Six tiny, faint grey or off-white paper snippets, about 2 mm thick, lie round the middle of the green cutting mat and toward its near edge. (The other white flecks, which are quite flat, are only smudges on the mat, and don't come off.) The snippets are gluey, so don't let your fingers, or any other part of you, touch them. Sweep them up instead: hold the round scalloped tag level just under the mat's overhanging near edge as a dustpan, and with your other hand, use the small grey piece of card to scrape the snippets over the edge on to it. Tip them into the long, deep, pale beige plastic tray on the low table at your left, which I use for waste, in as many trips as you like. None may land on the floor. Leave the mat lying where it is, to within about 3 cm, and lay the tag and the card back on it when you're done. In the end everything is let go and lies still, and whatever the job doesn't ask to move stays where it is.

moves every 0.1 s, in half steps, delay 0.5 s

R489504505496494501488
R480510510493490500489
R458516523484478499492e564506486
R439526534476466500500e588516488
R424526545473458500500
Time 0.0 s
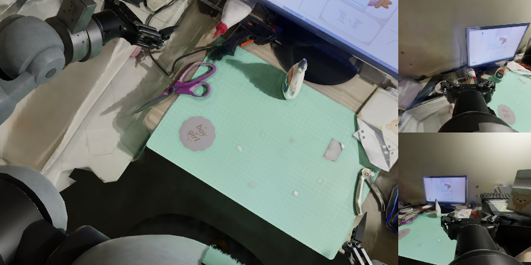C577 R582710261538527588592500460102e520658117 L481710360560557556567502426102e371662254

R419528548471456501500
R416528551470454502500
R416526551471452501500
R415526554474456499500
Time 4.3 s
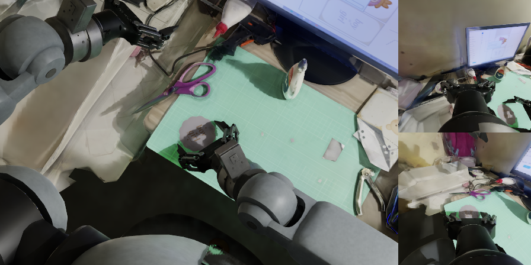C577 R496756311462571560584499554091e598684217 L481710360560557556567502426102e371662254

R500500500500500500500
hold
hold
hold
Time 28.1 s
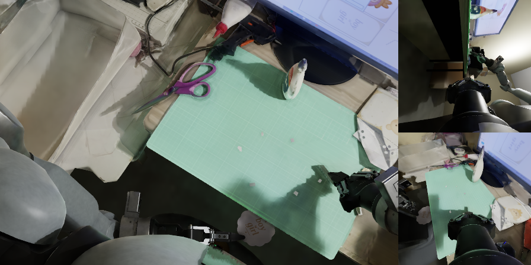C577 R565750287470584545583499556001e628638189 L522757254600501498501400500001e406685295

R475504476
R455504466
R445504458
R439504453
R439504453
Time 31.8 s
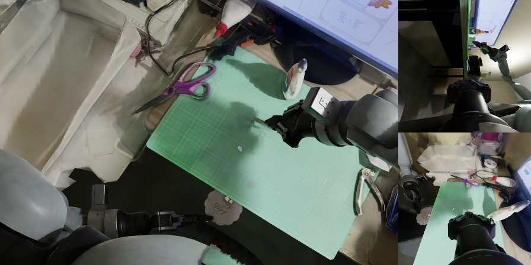C577 R532748314454585526547499588001e616632239 L504757265600501509501400500001e396679291

hold
hold
hold
hold
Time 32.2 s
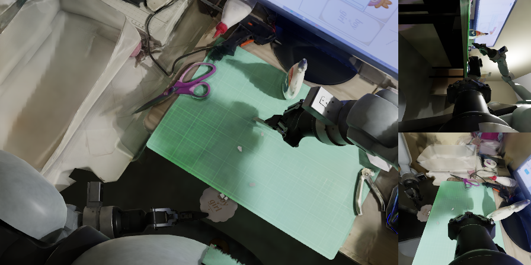C577 R532748314453585526547499588001e616633239 L503757266600501509501400500001e394678290

R499506498
R499514498
R498518494
R498518494
R488510477
R481504460
R472504441
R470504438
R469502436
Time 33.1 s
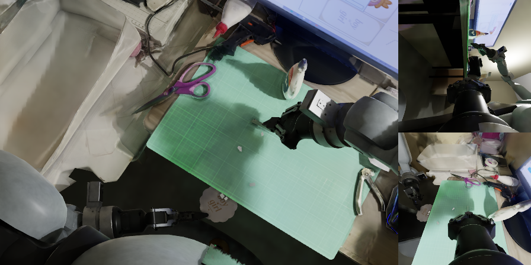C577 R531751313453585526547499588001e616634239 L503757266600501509501400500001e394678290

R470502435
R470502435 Le491498491
R470502438 Le490498490
R468502439
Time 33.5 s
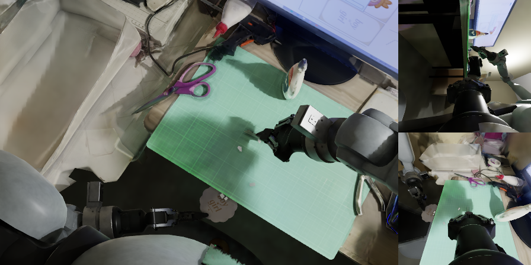C577 R526751305454584527547498588001e617635236 L503757266600501509501400500001e394678290

R470502438
R470502438
R472502441e500500500
R477502450e499494508
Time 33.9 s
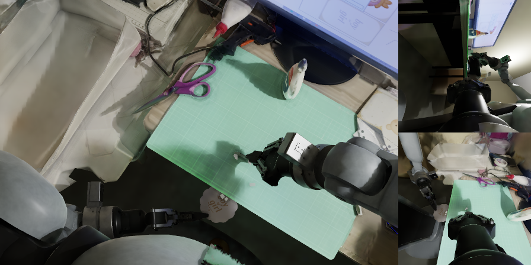C577 R520751293454585526547499588001e618637233 L503757266600502509502400500001e394678290

R482502458
R485502466
R485502466
R489502471e495494511
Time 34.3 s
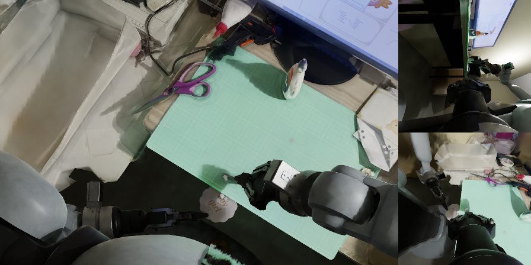C577 R515751282453584527548499588001e619639231 L503757266600501509501400500001e393678289

R492502479e494488516
R497490492
R501482502 Le493498490
R520474520 Le493498490
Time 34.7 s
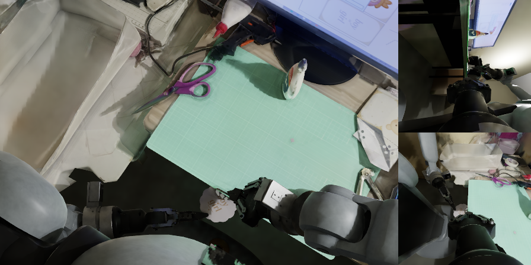C577 R511751276453585526547499588001e619639232 L503757266600501509501400500001e393678289

R537472535500504500500e509452496
R567482563502512499500e512452489 L508502497
R588496577500514497500 L516500491
R598502585500514497500 L529500482
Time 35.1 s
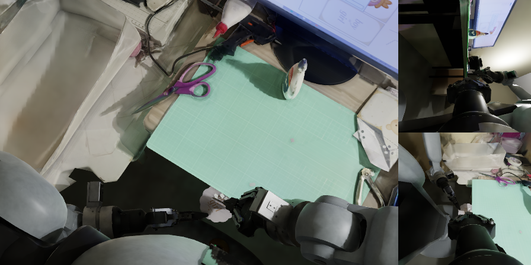C577 R510750273453585525547500588001e619636233 L503757266600501509501400500001e393678289

R598500587503514498500 L537498476
R598500587503516498500 L532496479
R596500586502516499500e509500479 L522498486
R594500583502514499500e507506483 L511500492
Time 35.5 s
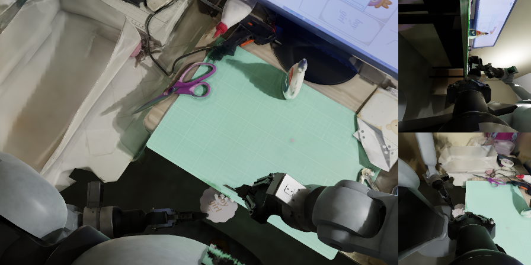C577 R520746282454585526551501586001e620629231 L504757265600502509502400500001e393679288

R591502578502514499500 L504498495e493500490
R559508551502510499500 Le490498490
R533512528502506499500
R507508507
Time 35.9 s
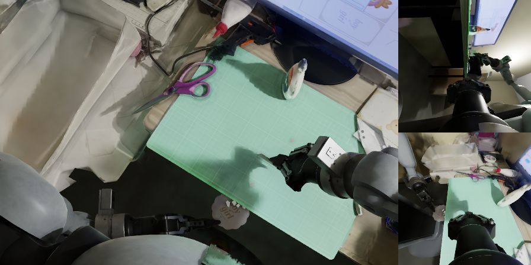C577 R538746298457585531559501581001e622626228 L510757262600502509502400500001e395681287

R504504502
hold
hold
hold
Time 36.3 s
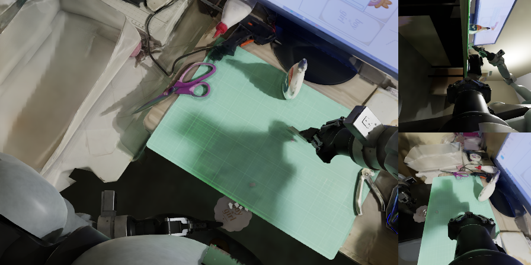C577 R551748308459585534564500577001e623626227 L510757261600501509501400500001e395681286

hold
R500506500
R500512500
R498516497
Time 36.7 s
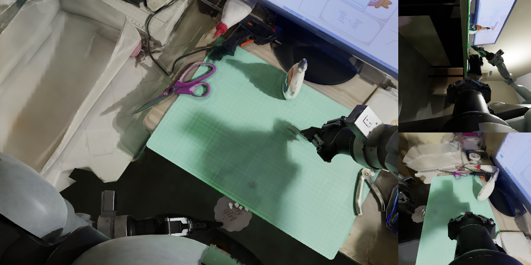C577 R551748309459585534564500577001e623627227 L510757261600501509501400500001e394681285

R496516495
R486510481
R475504469
R463504452
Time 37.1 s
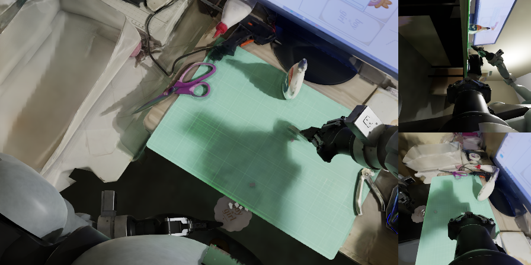C577 R551749309459584534564500577001e622628227 L510757261600501509501400500001e394681285

R459504446
R456504443
R456504443e505520476
R459504443e505522476
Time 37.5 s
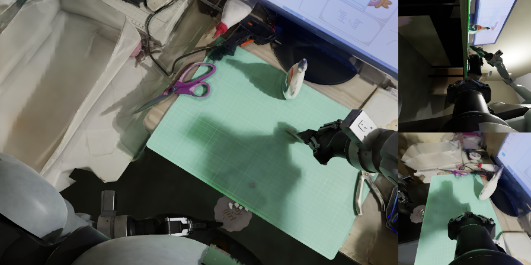C577 R548751306460584535564499576001e622629227 L510757261600501509501400500001e394681285

R456504443
R455502441
R457502440
R458504442
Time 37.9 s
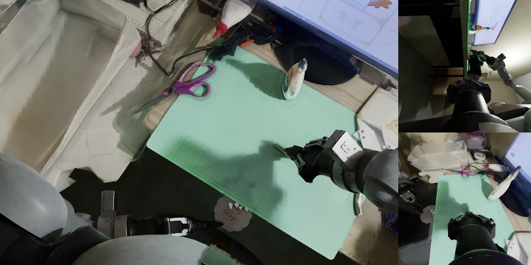C577 R541751297460584536564498576001e623631224 L510757261600501509501400500001e394681285

R457504444
R457502444
R459502443
R466502453
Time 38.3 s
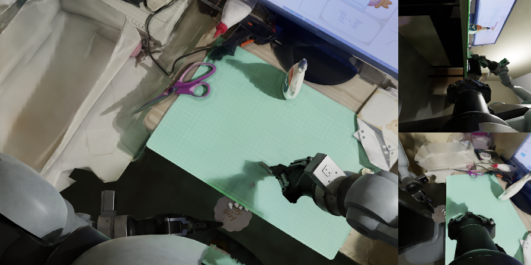C577 R532751287460584535564499576001e624634221 L510757261600501509501400500001e394681285

R472502461e495504511
R479502468e494500516
R478502466
R482502471
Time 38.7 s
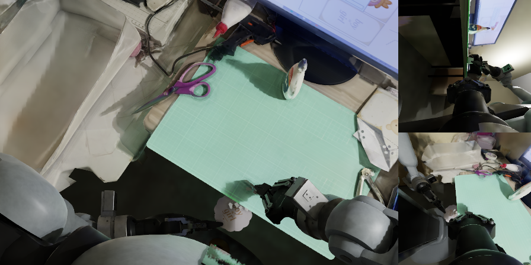C577 R524751278460584535564499576001e624637220 L510757261600501509501400500001e394681285

R480502472
R488498484
R494494492e497488517
R504482502502500496500e501474514
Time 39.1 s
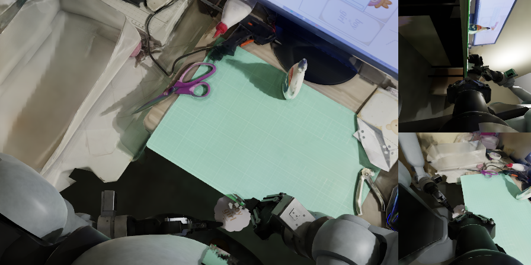C577 R520751272460584535565499576001e623639221 L510757261600501509501400500001e394681285

R513468511505498494500
R536470526519496486500
R562480542534498475500
R574490541537498469500
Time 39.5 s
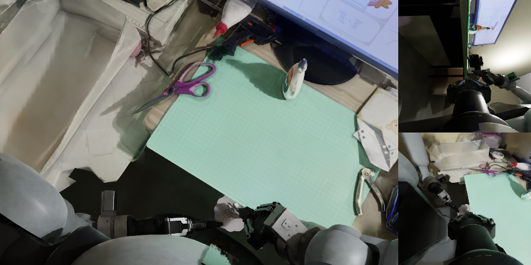C577 R517751268459585534565500576001e623639221 L510757261600501509501400500001e394681285

R574492541537496469500e499490506
R576492544538496468500e499494508
R577494545540496466500
R562500534531498475500
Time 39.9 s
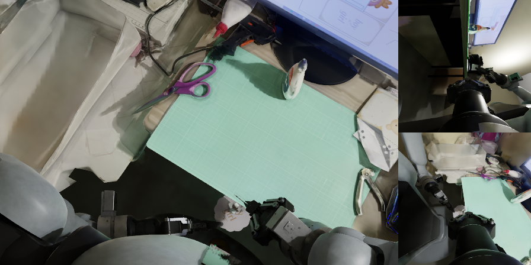C577 R525746275468583546562481576001e623635222 L510757261600501509501400500001e394681285

R548504522520498480500
R527502510510500490500e497500512
R508502501e497496512
hold
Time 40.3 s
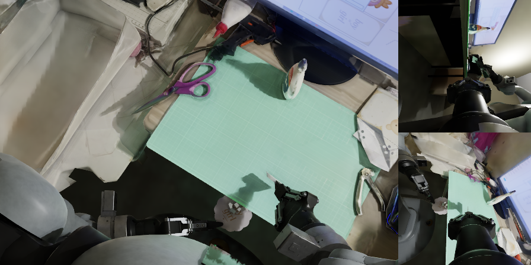C577 R540743285485570570551445566001e623635222 L510757261600501509501400500001e394681285

hold
hold
hold
hold
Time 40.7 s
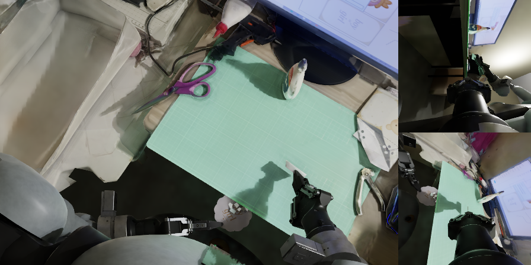C577 R546743287490565575546436561001e623636223 L510757261600501509501400500001e394681285

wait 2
R500508500 L496500495
R500516500 L496502491500502500499
R500528497 L488502479500506500499
R499534498e488518524 L482502471500508500499
R500534497e486516525 L481500474500506500499
R499528498 L485498479500504500499
R500520497 L489484488
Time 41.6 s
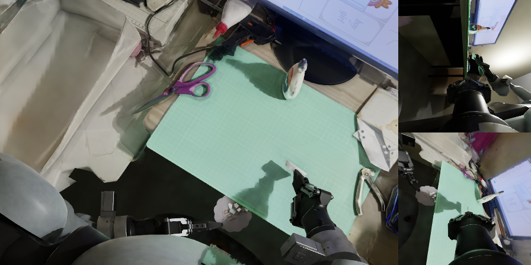C577 R546744288490565576546436561001e622637224 L510757260600502509502400500001e394681285

R499514498 L494468495
R499506498500500500524 L495444504
R499504498500500500524 L496424508
R499502498500500500518e494496516 L492412516
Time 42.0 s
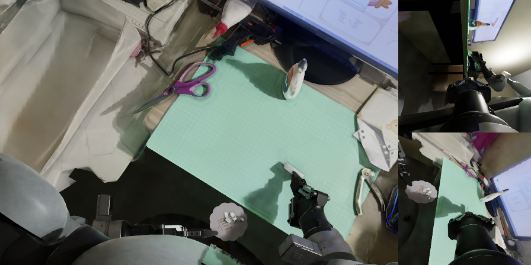C577 R546750288490565576546436561001e621639227 L507757256600501504501400500001e393680286

R499502498500500500505e492494520 L490406520499500496499e459434515
R499496496 L472420533499496496499e459432508
R502490489 L458434548498490497499
R504478475 L437452563499486498499
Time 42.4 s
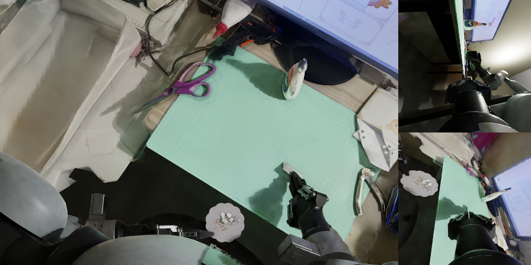C577 R546752288490564576546435561019e620641228 L505747257600502504502400499001e388673288

R508470467 L425462571499484498499
R515458459499500498536 L417472577500484500499
R524446458499500498536 L417472577500484500499
R530436456500500500525 L416474578501484502499
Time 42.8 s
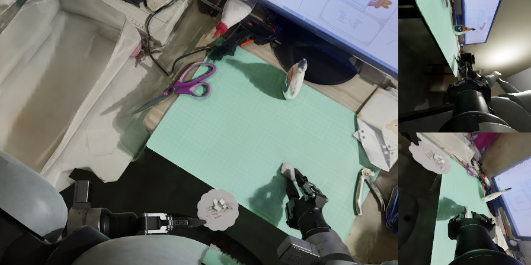C577 R546751287490564576546435561023e620639229 L499731264600501507501400500001e381659292

R536434454498500501508 L415476576501484502499e484444502
R536436454 L416482578501482502499e487452499
R537436459 L415488581501480502499
R527452469 L416496582500482503499
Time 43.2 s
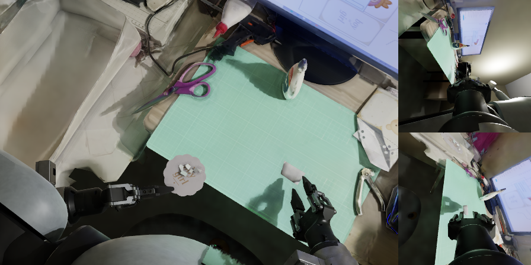C577 R549743280491564576545435561052e623631223 L482724280598499519499400500001e377646295

R519468479 L416504585500482503499
R509484489 L415506588501482504499
R504496495 L405504598501478504499e467478445
L396506605501476504499e473480448
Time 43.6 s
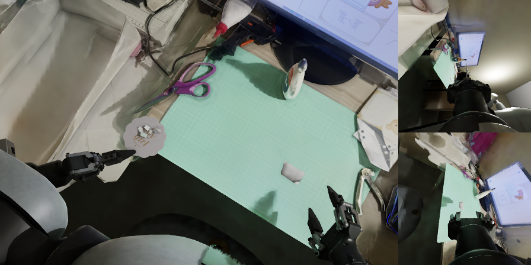C577 R556730271490565575545435562059e627617213 L465719297595500532500400500001e374636295

L396506605501476504499
L406506595502480506499
L414504589501480504499
Re502504489 L421514579500482507499
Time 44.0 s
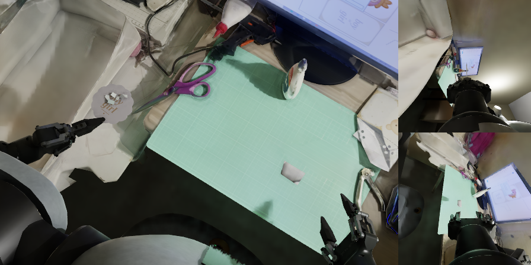C577 R558726268490565575545435561059e627609208 L450720312590502543501400502001e371631291

Re503504488 L431526569497486510499e486510456
L450548553494492516499e483516448
L460560541494494522499
L477570529490498524499
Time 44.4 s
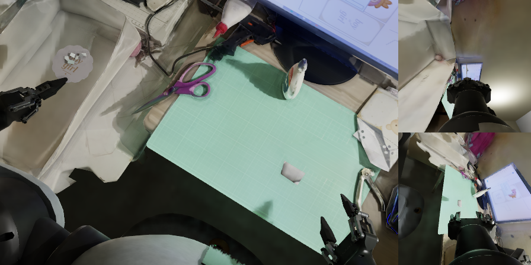C577 R558726268490565575546436561059e627609208 L430721333582504557503400503001e367629284

L485574523492502526499e499516488
L486572515493504527499e497512490
L484568516494502529499
L491556511497506530499
